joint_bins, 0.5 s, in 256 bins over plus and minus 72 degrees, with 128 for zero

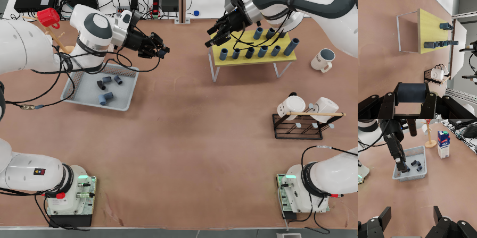R joints 13 8 16 -111 54 128 -77, 521 -89 360, -2 73 -68, 96 -17 -21, 76. L joints -6 8 -26 -122 -71 135 20, 494 90 310, 0 -82 -57, 2 -57 82, 42. Camera -91 18 1046, 36 1 -93, 0 -100 -1

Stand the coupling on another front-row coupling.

132 138 136 134 146 138 98 219 128 128 128 128 127 128 129 5
